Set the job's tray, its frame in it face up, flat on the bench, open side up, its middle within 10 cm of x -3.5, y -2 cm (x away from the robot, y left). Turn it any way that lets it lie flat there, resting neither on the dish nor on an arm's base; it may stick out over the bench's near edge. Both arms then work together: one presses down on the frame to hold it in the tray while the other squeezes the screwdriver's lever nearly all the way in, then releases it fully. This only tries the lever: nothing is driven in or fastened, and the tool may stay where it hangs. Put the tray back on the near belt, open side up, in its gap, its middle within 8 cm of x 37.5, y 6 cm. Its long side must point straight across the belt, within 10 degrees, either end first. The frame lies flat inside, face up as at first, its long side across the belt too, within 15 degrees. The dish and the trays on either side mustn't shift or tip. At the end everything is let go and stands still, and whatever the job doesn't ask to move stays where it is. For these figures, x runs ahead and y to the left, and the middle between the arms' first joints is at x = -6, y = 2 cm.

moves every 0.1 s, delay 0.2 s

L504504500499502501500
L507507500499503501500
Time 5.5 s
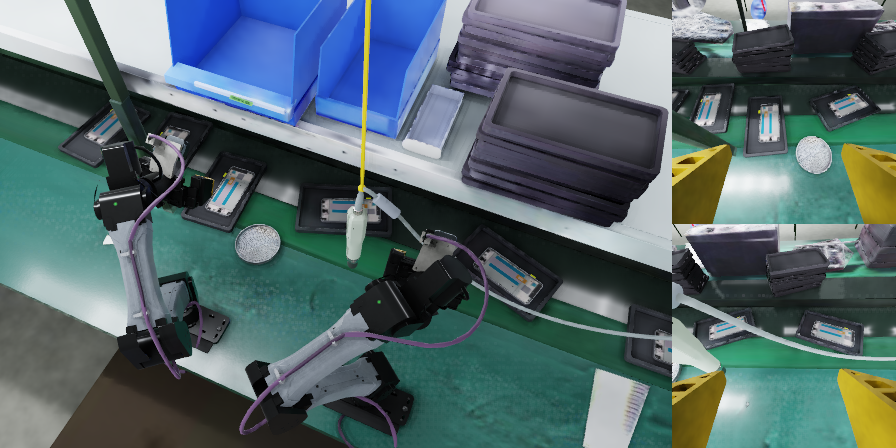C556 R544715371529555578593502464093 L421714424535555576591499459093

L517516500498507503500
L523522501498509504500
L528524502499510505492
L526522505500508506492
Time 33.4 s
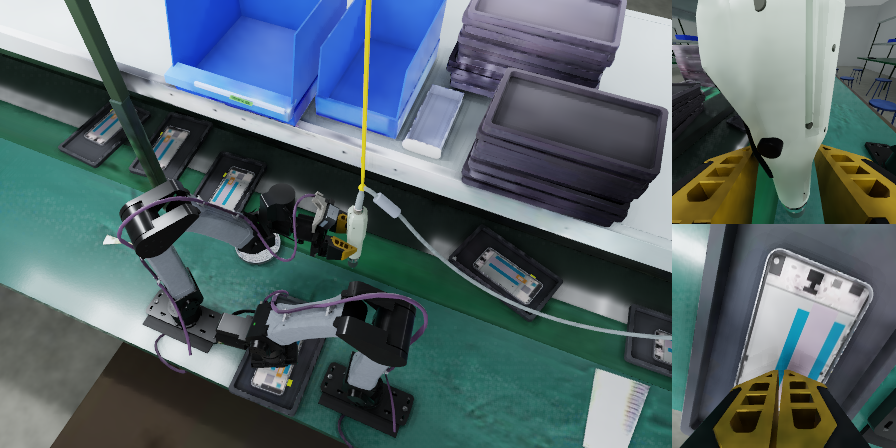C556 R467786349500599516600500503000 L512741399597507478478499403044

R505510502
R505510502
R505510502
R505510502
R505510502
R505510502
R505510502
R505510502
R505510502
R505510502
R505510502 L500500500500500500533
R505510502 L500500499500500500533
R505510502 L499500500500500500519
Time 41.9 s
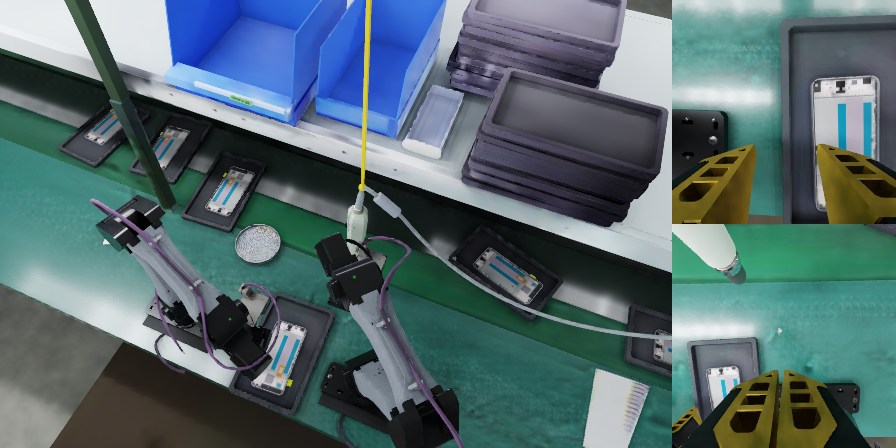C556 R512748367514593534592500461000 L452779359511592537593503465049

L503524499498501498500
L504518498497500497500
L503517498497500498500
L502515499
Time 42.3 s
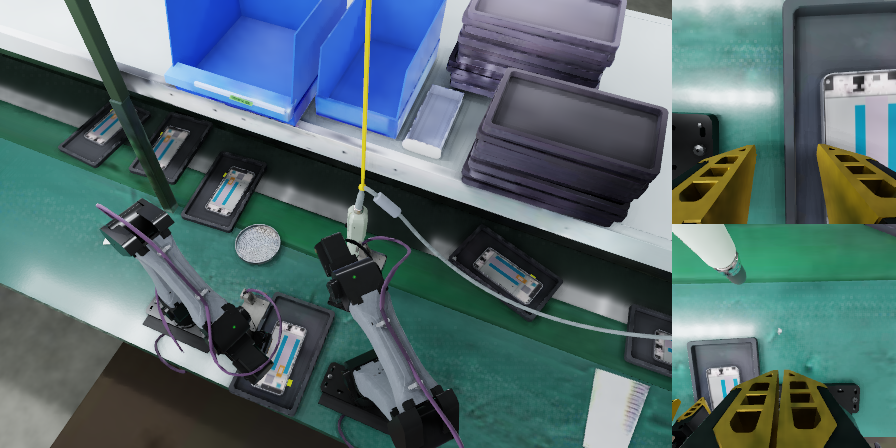C556 R512748367514593534592500461000 L452785359511592537593503465049

L501514500
L500511500
L500511500
L500511500499501499474
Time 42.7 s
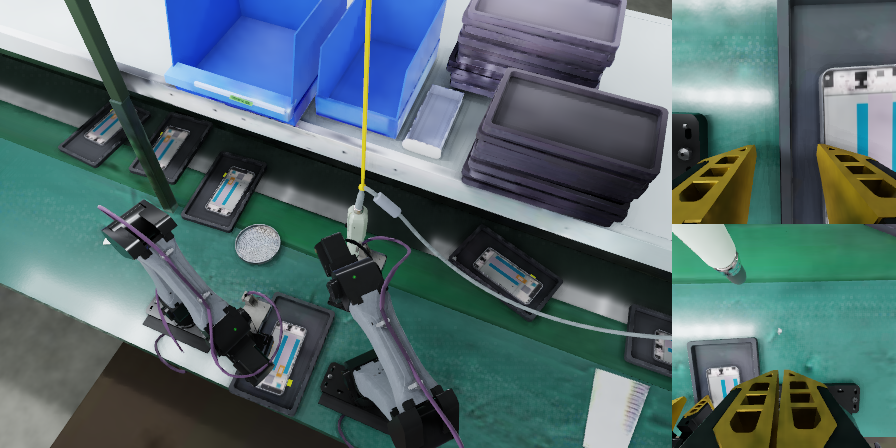C556 R512748367514593534592500461000 L452786358512592536593502465049

L500511501499501499474
L499510501499501500487
L499508502
L499506501
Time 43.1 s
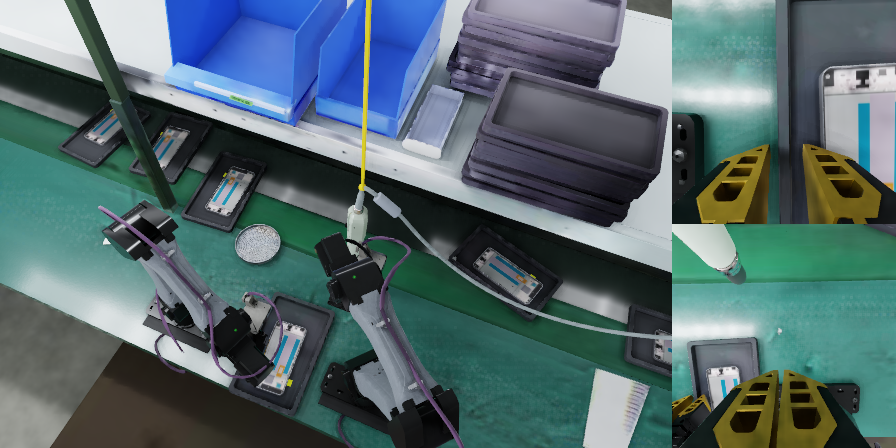C556 R512748367514593534592500461000 L452787358512593536593501465024

L500505500
L500505500499501500486
L500505500499501500486
L497505501500500501493
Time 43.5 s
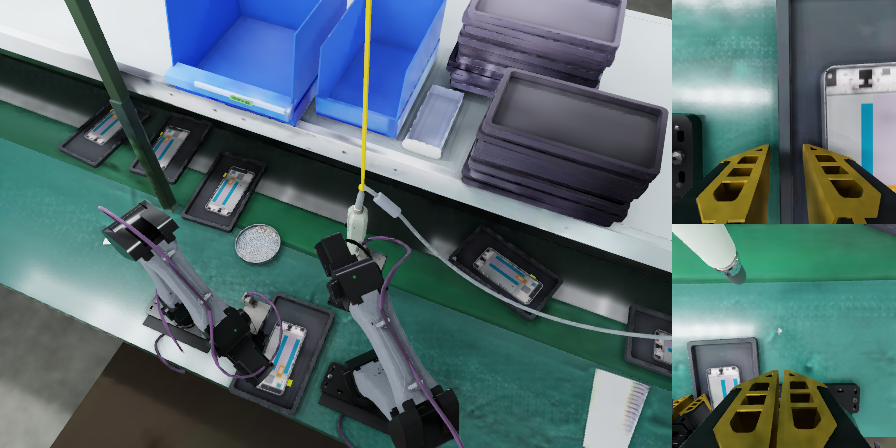C556 R512748367514593534592500461000 L453788358514592536594500465016

L498505501
L498505501
L498505501
L498500501499501501486
L498495501
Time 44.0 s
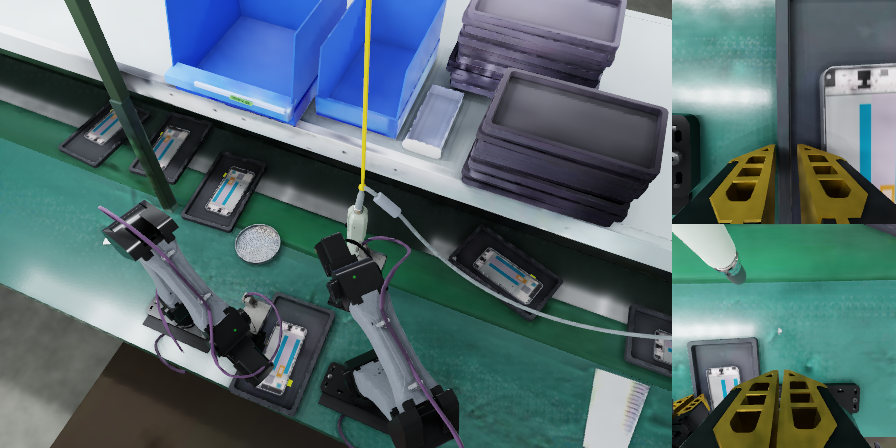C556 R512748367514593534592500461000 L453788358513592536594500465015

L498484501
L498474501
L498463500
L500456499
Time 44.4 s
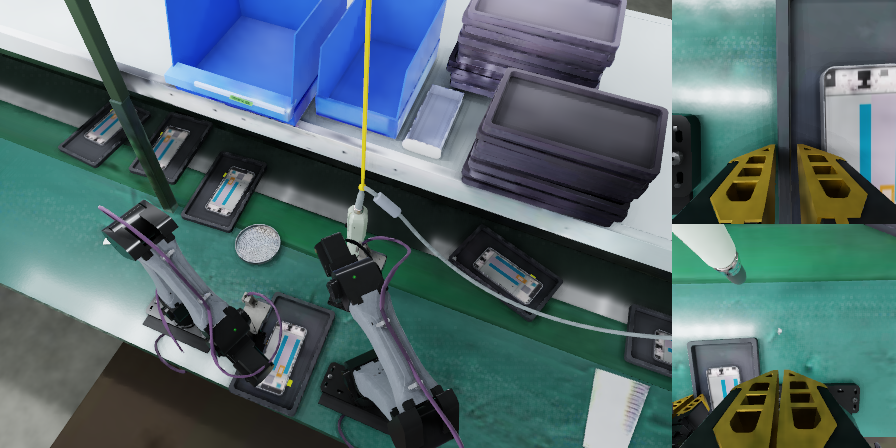C556 R512748367514593534592500461000 L452785359513592536593500464014

L499461500
L496468502
L494479504501500503490
L495484503
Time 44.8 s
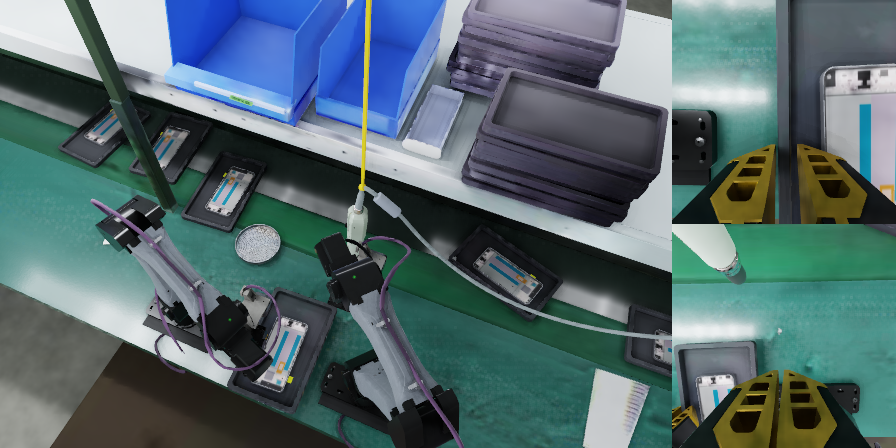C556 R512748367514593534592500461000 L453777358514593535593499464014

L497487501
L499488500
L500488499
L501488498
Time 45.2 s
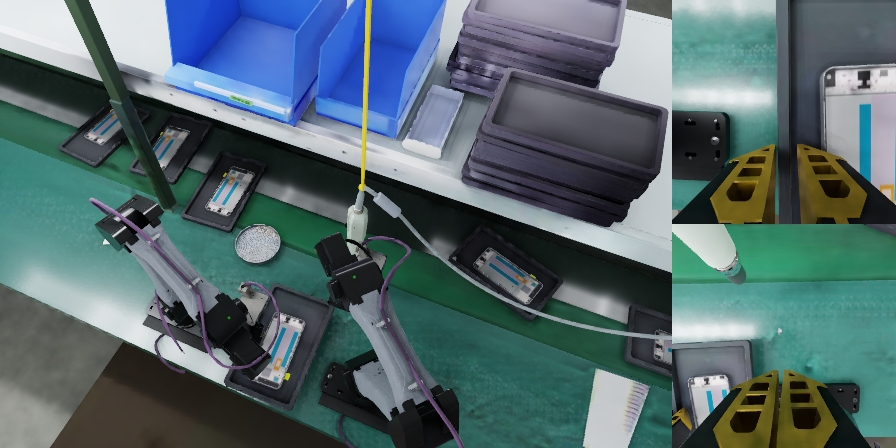C556 R512748367514593534592500461000 L452776359512592537593502464014

L501490498
L500494499
L498498501
L498500501
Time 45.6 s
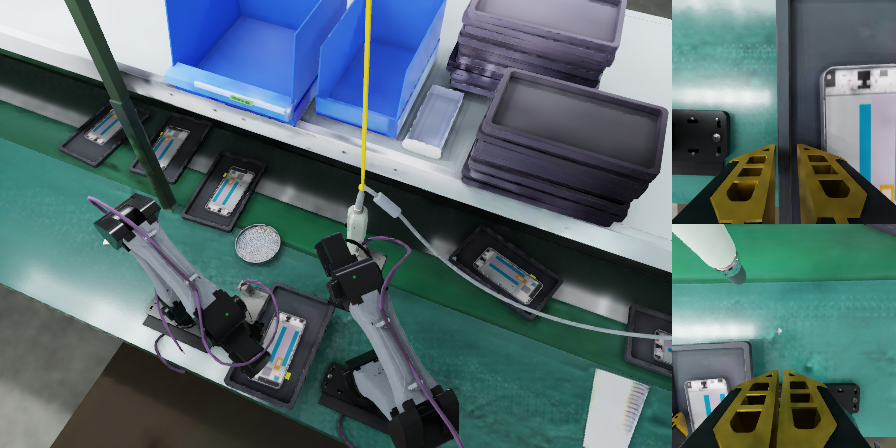C556 R512748367514593534592500461000 L453773358513592536593500464014

hold
hold
hold
hold
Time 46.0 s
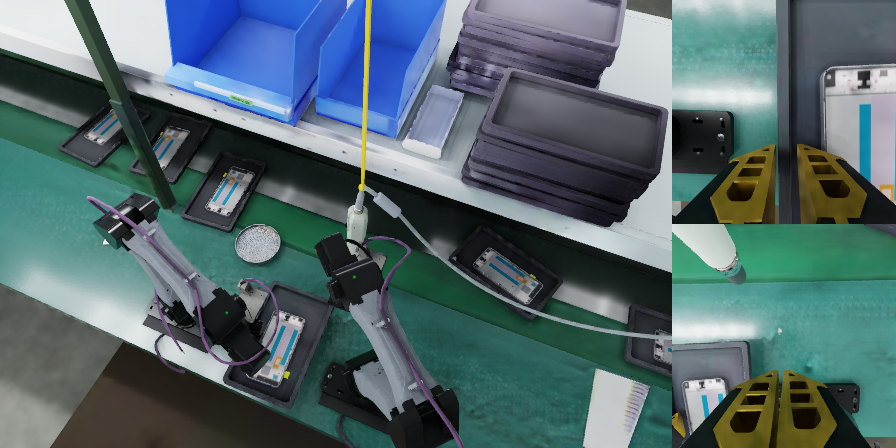C556 R512748367514593534592500461000 L452773359512593535593501464014

hold
L503500505
L505499511
L510498524
L513498534
L511501529501504500490
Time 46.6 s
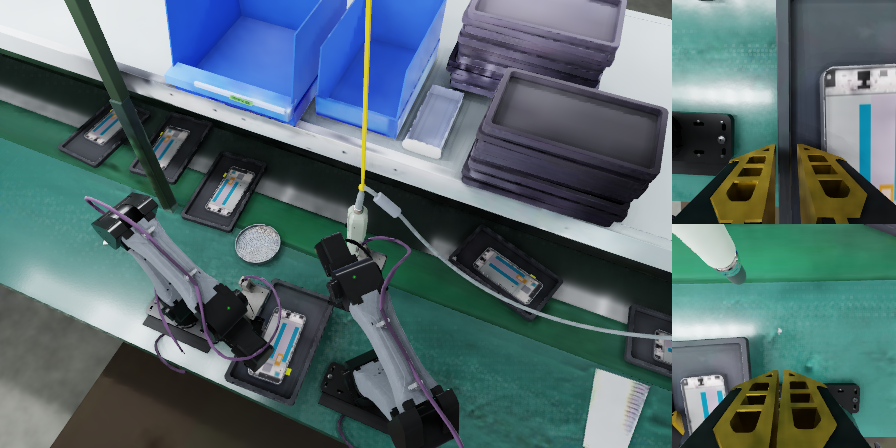C556 R512748367514593534592500461000 L453772362512593535594501466014

L511503530502506500490
L514505533502508500490
L517504536502506499490
L519504538502507498490
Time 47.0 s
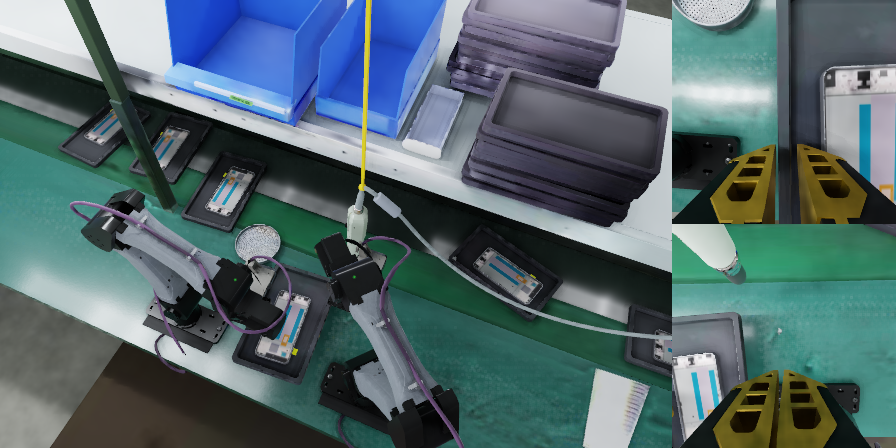C556 R512748367514593534592500461000 L456770373509594534595502468014

L521504537502508498490
L522505536502508497490
L524505536502508497490
L526505536501508497490
